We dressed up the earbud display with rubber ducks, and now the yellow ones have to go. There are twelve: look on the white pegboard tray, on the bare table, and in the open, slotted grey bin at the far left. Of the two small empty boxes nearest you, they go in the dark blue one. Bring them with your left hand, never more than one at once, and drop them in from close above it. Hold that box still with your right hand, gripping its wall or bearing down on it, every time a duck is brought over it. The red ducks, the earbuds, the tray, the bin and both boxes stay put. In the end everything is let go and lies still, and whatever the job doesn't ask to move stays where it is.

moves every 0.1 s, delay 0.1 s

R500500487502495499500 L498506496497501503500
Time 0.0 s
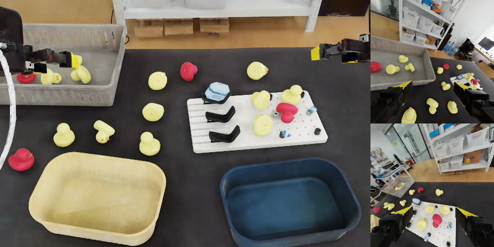C548 R566625408448564557585537536085e639531280 L434626404548564560588461471085e356546271

R500501473504491498500 L495511492494501507500
R501504455505484499489 L491513491491501511500
R501507443507478498489 L489513491490502514500
R503505439508476499481 L488511494490503516492
R502504439509474498487 L490512494490503516492
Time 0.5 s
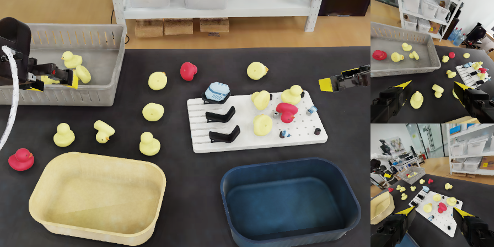C548 R566628389437562547573526563072e653536270 L431635398539580546592470474083e362539270

R501501443510474499481 L493511496490503516492
R501500446510475499487 L494512495489503515500
R502502449510475498481 L496512497489503515500
R502505450511475497487 L496514497489503515500
R502510449510475496489 L498516498490503514500
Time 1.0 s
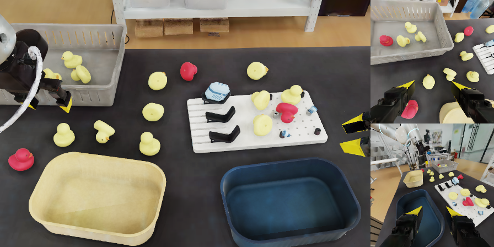C548 R564633359422560521531508595043e667542251 L427645392517596524596489475074e372533273

R500515445509475496495 L499519499491503513500
R497522449508477496500 L501518501495502508500
R494528452507479496500 L502515502498501503500
R491528466504486498500 L500510500
R491526480501493499500 L498505500
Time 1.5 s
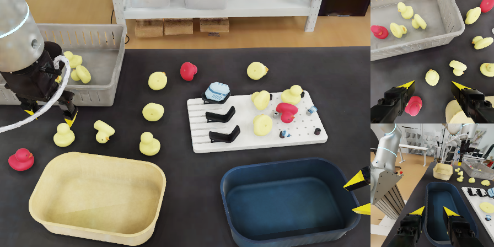C548 R563642335423563498489490599035e668541243 L427652391504599513596500472074e380533280

R495517491 L498502501
R498509494 L498501501
R500503499
hold
hold
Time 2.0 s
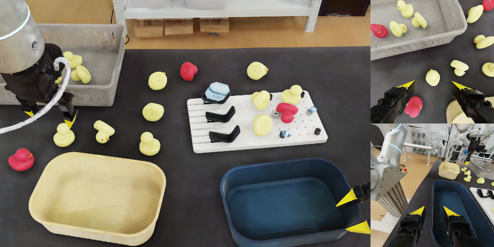C548 R561647331423564495485490598035e668542247 L426653391504599513596500472074e380534281

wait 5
R495512499500501500495 L501516502
R489523499500501500495 L501532505
R486529493499500500494 L501541501
R488526493 L501540500
R491520494 L501529500
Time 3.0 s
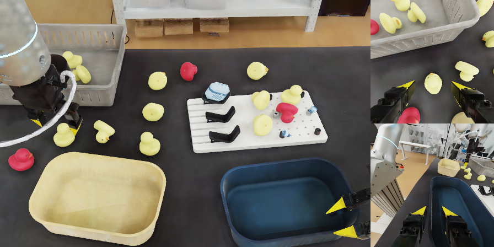C548 R558655332423564498487488598029e668544253 L427663394504599514596500472074e381537286

R493517496 L500522500
R496510497499499500472 L500511500500500501460
R498504498499499500472 L500505500500500501460
R499500500499500500486 L501501500500500500460
L501499500500500500460
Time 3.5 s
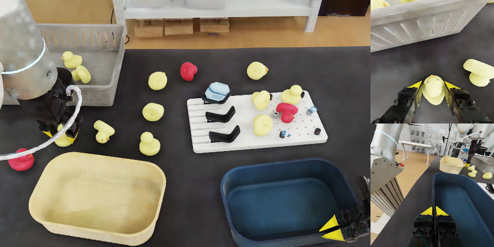C548 R556660331423564496486489598005e667546259 L427670394503599513596501472042e382541290

L501499500500500500460
L501499500500500500460
L500489500
L500479500
L501464501
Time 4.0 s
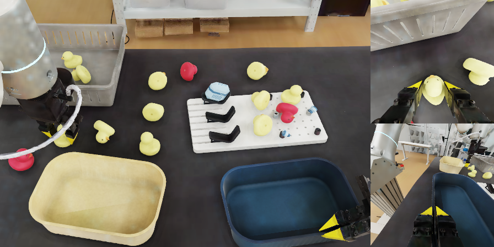C548 R555660331423564496486490599005e667546259 L426669393503599512596501472042e382540289

L501456502
L501455502
L501457502
L501472502
L502485503
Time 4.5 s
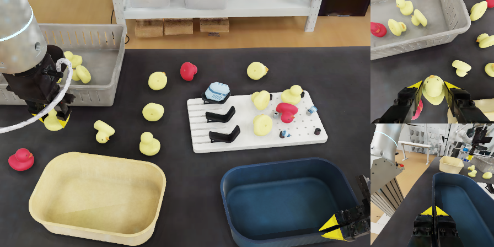C548 R555660331423564496486490599005e667546260 L426653392503599512596501472042e381534282

L502495501
L501498500
L501498500
hold
hold
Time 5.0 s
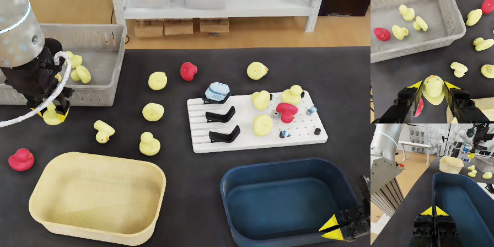C548 R555660331423564496486490599005e667546260 L426651393503599513596501472042e381533281

hold
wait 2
L513495499
L525489499
L548487498499500500490
L564489497
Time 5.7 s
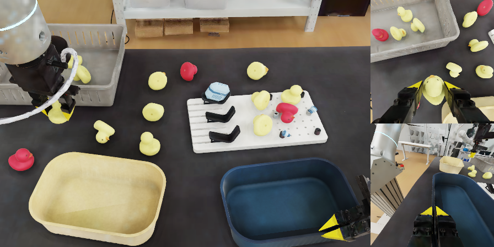C548 R555660331423564496486490599005e667546260 L431648392503599512597500474042e383532281

L574492494499502501490
L576495491499503501490
L576496490499503501490
L576497489498502501490
L576498487
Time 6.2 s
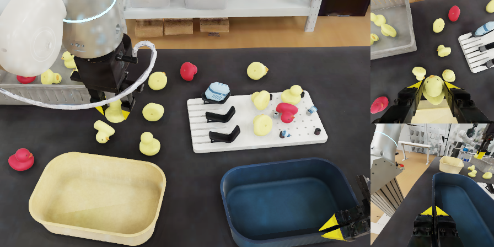C548 R555660331423564496486490599005e667546260 L463645388502600509597500475042e397531287

L575499486499502501490
L574501484498502501490
L574501484498502501490
L574502482498501501490
L574503481
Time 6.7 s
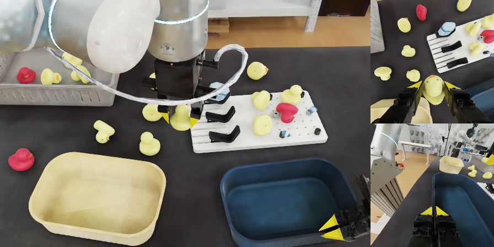C548 R555660331423564496486490599005e667546260 L497644382502600505597500476042e416533293

L574504479498502501490
L573505477498502501490
L573506477499501501490
L572508475499502501490
L571511474499502501490
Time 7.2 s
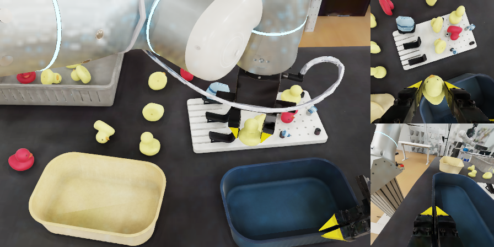C548 R555660331423564496486490599005e667546260 L530645372501600502597500476042e437537296

L570513473498501501490
L563518473
L557522475
L537524482
L522523489
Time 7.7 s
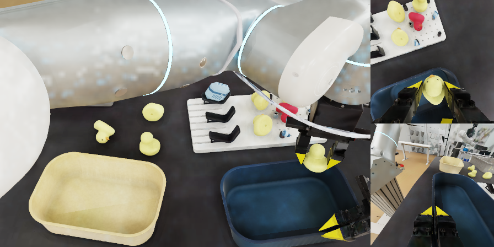C548 R555660331423564496486490599005e667546260 L558651361500600500597500475042e456545297

L508514496499500500515
L503505500499500500515
L500501502500499500512
L500502502
L500503501
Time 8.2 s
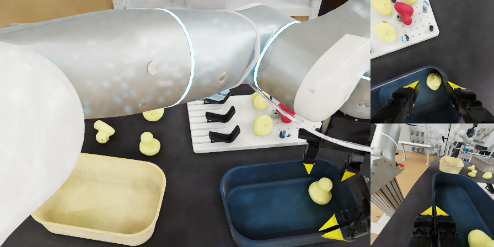C548 R555660331423564496486490599005e667546260 L562654359500600499597500475056e460547297

L499502501
L499503501
L499502501
L499502500
L499502501
hold
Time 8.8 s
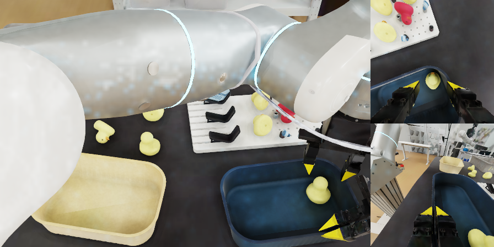C548 R555660331423564496486490599005e667546260 L562655359500600500597500475056e460548297

hold
hold
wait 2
L497490508501501500500
L493480516502502499500
L485477537506505496500
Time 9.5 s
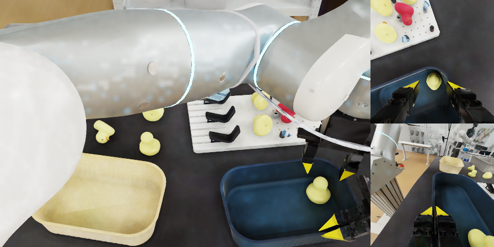C548 R555660331423564496486490599005e667546260 L561654360500600500597500474056e459548298

L478478554510507494500
L470486562512507493510
L467493564513508492510
L466499563513509492511
L465503563513510492507
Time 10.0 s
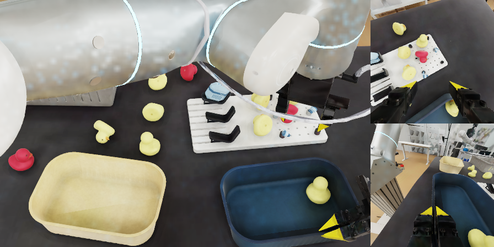C548 R555660331423564496486490599005e667546260 L553646387513597521590497457066e448547302

L467506562512510492507
L468508562512509491500
L470510563512509491500
L470513564511508491500
L476517562510507492500
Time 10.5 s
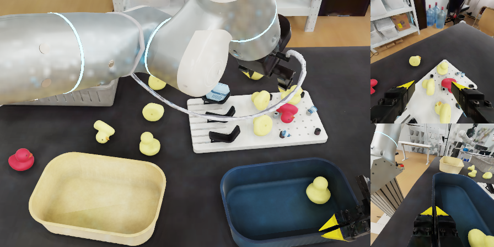C548 R555660331423564496486490599005e667546260 L539646418532586540578500437074e434559313

L481522558508506492500
L492524542504503494500
L499525529501500496500
L505514514
L506505504
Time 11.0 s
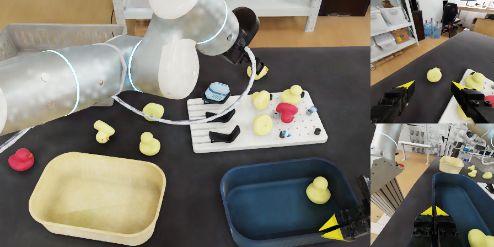C548 R555660331423564496486490599005e667546260 L533655440542578547572502431074e429579321

L504499500
L502498500
L502498500
L502499500
hold
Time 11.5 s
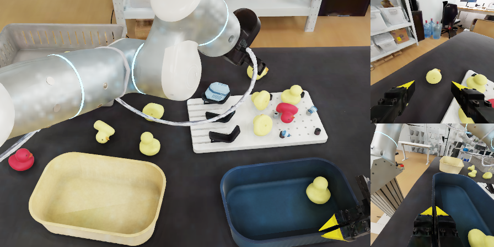C548 R555660331423564496486490599005e667546260 L534655441543577547572501431074e430582322

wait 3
L508511507
L516522514
L519530515
L519532513
L514525510
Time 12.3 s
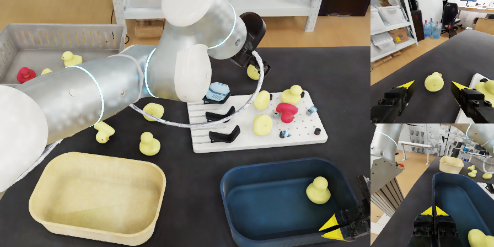C548 R555660331423564496486490599005e667546260 L539662446543577547572502431074e437590323

L510518508
L505510504500500499460
L501504502500500499460
L499502501500499500460
L499500501500499500460
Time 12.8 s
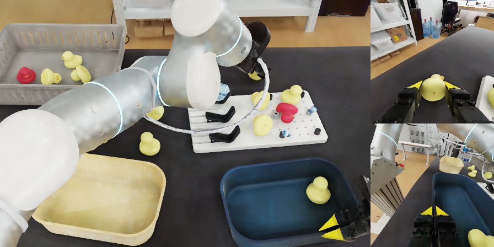C548 R555660331423564496486490599005e667546260 L542668448544577546572501431041e443599323

L499500500500500500460
L500500500500500500460
L500500500500500500460
L498483499
L497466497
L492449494
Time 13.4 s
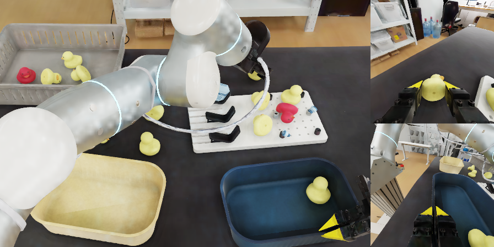C548 R555660331423564496486490599005e667546260 L542666447544578546572500431041e442597323

L487442492
L489461495
L493481499
L497497499
L499501499
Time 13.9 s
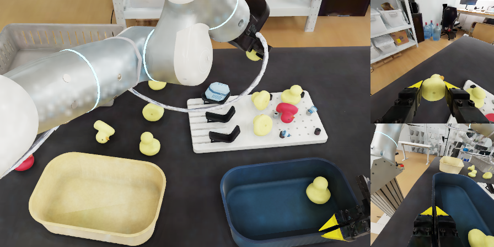C548 R555660331423564496486490599005e667546260 L539650445544577547572500431041e436583322

hold
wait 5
L502493488499499501490
L503487476498499502490
L507483455496499505490
L509483440493497506490
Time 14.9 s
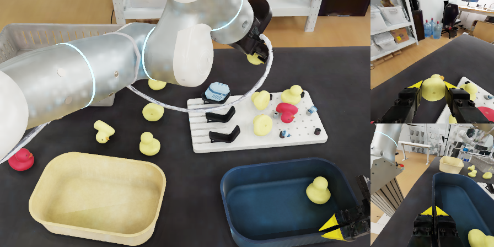C548 R555660331423564496486490599005e667546260 L539648439541579545574499433041e435576320

L511485430493498508490
L512486428492497509490
L511490427491497509490
L512491428492497509490
L512494427491496509490
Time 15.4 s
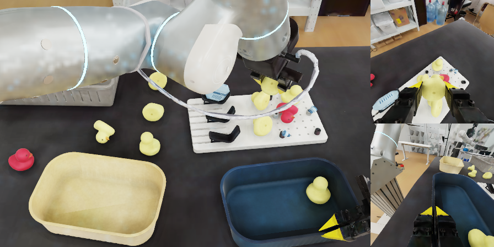C548 R555660331423564496486490599005e667546260 L543645406527590533581498441041e436552309

L513496427491497508490
L514499427492497507490
L513504428492497508490
L511513434492498507490
L512518441494499505490
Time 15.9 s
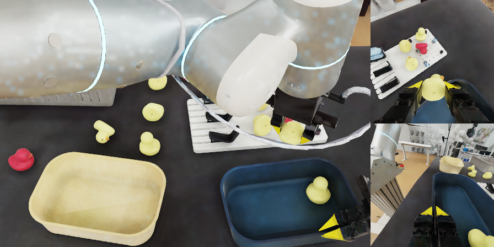C548 R555660331423564496486490599005e667546260 L548646372512597519586500450041e442539297

L506523461496500504490
L503525477498501503490
L501516491499500501515
L500507496499500501515
L501502498499500500512
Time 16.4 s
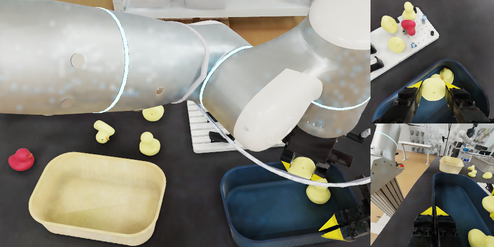C548 R555660331423564496486490599005e667546260 L550653359507599515587501451047e447537294

hold
L501502499
L501502499
L501502499
L501502499
hold
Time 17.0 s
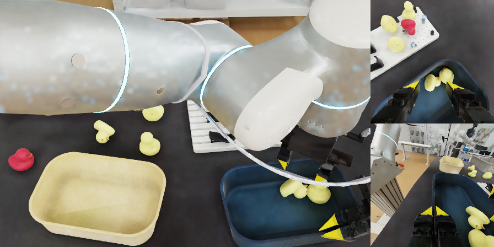C548 R555660331423564496486490599005e667546260 L551653359507599515587501451054e447537294

hold
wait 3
L493490502
L486480505500499500500
L467475514499494500500
L452475521498491500500
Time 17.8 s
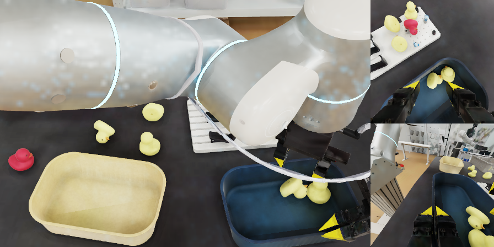C548 R555660331423564496486490599005e667546260 L547650359507599513587500451054e444536294

L438482527497489501509
L432488529497487501509
L431493529497486501511
L431495528496486501507
L431498527496486501508
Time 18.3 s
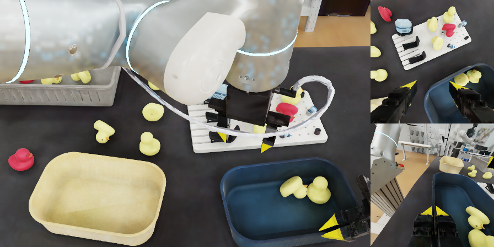C548 R555660331423564496486490599005e667546260 L521644370504600509595499468067e429531292

L431499528496485501505
L431503527496485502500
L432505528496486502500
L436510526497488501500
L439515525497489501500
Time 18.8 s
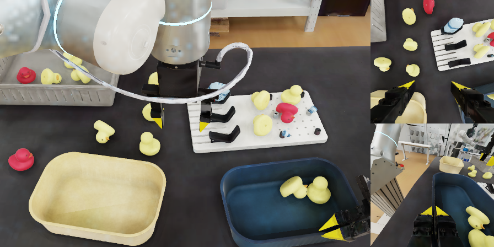C548 R555660331423564496486490599005e667546260 L491645382500600502599500489073e417531292

L455520516498493501500
L470522510499495500500
L486514503
L493507500
L497502500
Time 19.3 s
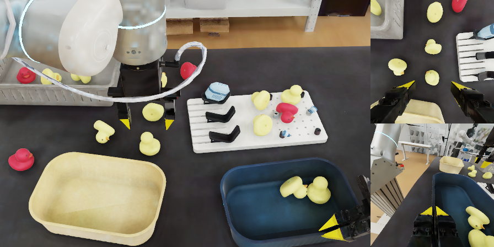C548 R555660331423564496486490599005e667546260 L476653387500600500600500498073e411534294

hold
hold
L498517500
L497533500
L496542496
L496541495
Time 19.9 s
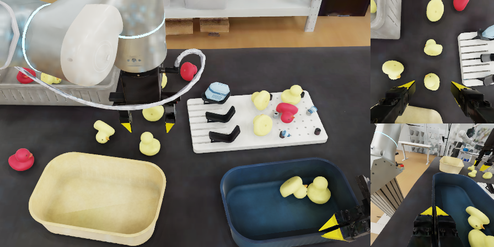C548 R555660331423564496486490599005e667546260 L476659389501600502600499498073e411536297

L497531496
L498523497
L498512498499500501460
L498506498499500501460
L499501500500500501460
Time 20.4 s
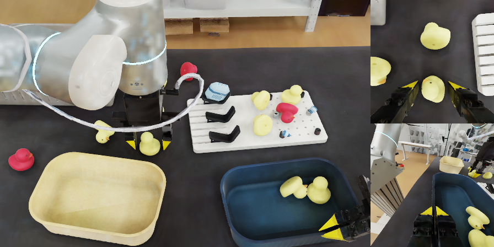C548 R555660331423564496486490599005e667546260 L476670388500600500600500498050e412541301

L498501500500500500460
L498501500500500500463
L499500500500500500463
L499500500500500500463
L499490500
L499479500
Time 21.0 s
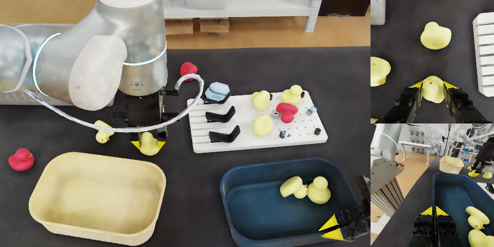C548 R555660331423564496486490599005e667546260 L475670387500600500600500498038e412540301

L501465501
L502455503
L503454505
L504457505
L504473503
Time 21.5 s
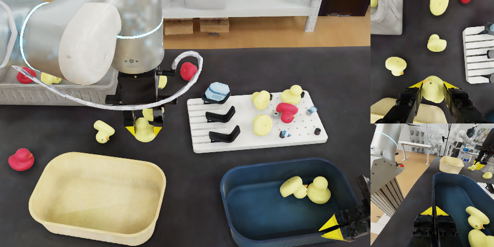C548 R555660331423564496486490599005e667546260 L474656387499600499600501499038e411535296

L504487503
L502496501
L502497500
L502497500
L502497500
L502497500
L502498500
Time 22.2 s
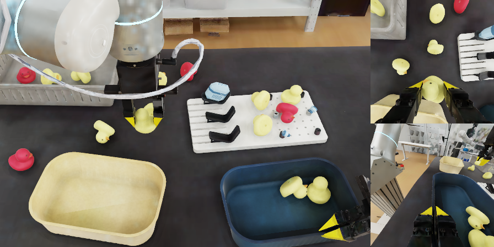C548 R555660331423564496486490599005e667546260 L475651387500600500600500498038e410533293

hold
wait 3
L510493495
L520487489
L540485480
L555487471
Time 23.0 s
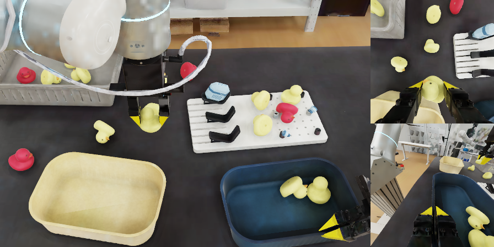C548 R555660331423564496486490599005e667546260 L480648385500600500600500500038e413532292

L564492465
L567496462
L566499462
L565501463
L565504463
